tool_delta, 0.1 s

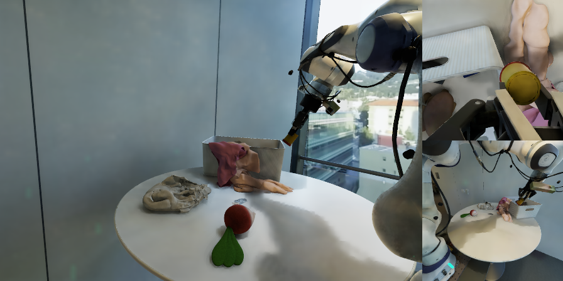R 345 99 943, -45 89 6, -40 -14 -90, 36. Camera 331, 1 15 99, 100 -4 0

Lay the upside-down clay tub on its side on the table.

R529534497496484486464
